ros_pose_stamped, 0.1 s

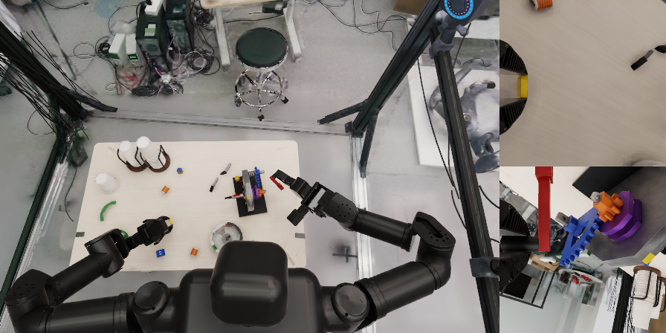R 463 -115 180, 64 63 -44, 12 48 87, 17. L 300 350 35, 47 -34 -81, -84 -46 -30, 25. Camera 48 -5 1288, 38 0 -93, 0 -100 -1
right_pose: {position: {x: 0.4627, y: -0.1153, z: 0.1804}, orientation: {x: 0.224, y: 0.817, z: 0.460, w: 0.264}}
right_gripper: {position: 0.0169}
left_pose: {position: {x: 0.2999, y: 0.3500, z: 0.0350}, orientation: {x: 0.798, y: -0.521, z: 0.304, w: 0.012}}
left_gripper: {position: 0.0248}

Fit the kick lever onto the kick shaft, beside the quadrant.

right_pose: {position: {x: 0.4823, y: -0.1188, z: 0.1801}, orientation: {x: 0.269, y: 0.769, z: 0.499, w: 0.296}}
right_gripper: {position: 0.0000}
left_pose: {position: {x: 0.2912, y: 0.3486, z: 0.0307}, orientation: {x: 0.831, y: -0.452, z: 0.322, w: 0.036}}
left_gripper: {position: 0.0000}
